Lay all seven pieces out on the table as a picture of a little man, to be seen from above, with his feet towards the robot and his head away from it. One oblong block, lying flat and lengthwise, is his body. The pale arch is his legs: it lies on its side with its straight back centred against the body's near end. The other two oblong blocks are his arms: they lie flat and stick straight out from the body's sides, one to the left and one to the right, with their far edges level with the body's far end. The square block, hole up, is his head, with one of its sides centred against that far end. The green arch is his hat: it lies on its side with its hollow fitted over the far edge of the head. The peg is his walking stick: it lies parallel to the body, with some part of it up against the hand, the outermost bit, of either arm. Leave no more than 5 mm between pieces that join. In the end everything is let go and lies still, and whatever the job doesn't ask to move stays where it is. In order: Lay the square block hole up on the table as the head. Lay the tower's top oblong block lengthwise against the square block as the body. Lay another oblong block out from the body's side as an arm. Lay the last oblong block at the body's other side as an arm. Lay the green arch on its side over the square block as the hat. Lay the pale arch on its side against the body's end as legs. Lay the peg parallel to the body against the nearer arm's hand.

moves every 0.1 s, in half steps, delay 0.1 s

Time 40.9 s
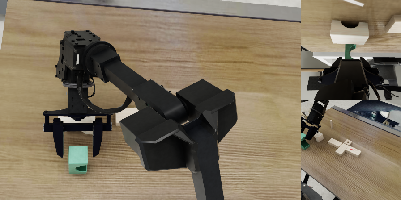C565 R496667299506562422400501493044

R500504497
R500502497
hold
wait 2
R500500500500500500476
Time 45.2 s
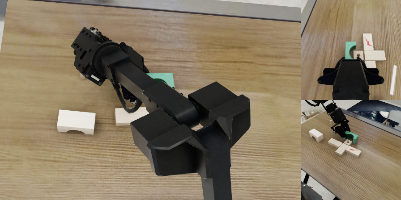C565 R523675334561579506489500599028

R492508494
R495504496
R497502498
hold
R497502498
R497502498
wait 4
R498500499501498498514
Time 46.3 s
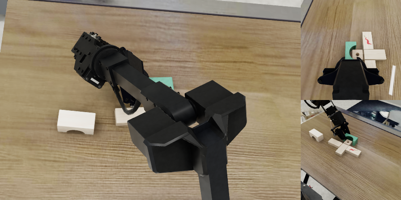C565 R523676334561579506489501599030

R500500500500500500513
R500500500500500500509
hold
hold
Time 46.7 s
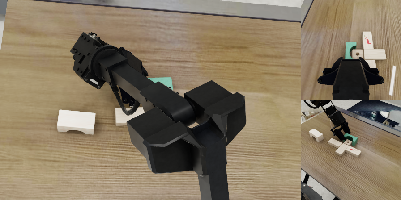C565 R523676334561579506489500599040

hold
R493470502503500502500
R481440506505500506500
R463434493503502502500
R447436478504504498500
R420464454501506491500
R404488432498510486500
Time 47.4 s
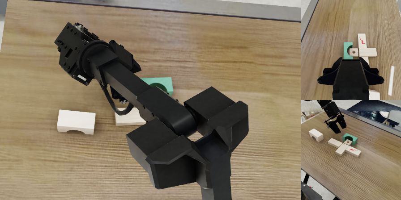C565 R515665329564576504494500600040

R406502432497508488500
R414514437497508488500
R443518459499508492500
R466522475501506496500
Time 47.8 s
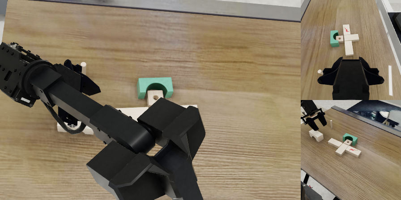C565 R499666318570571499501500600040

R485512487
R494502495
hold
hold
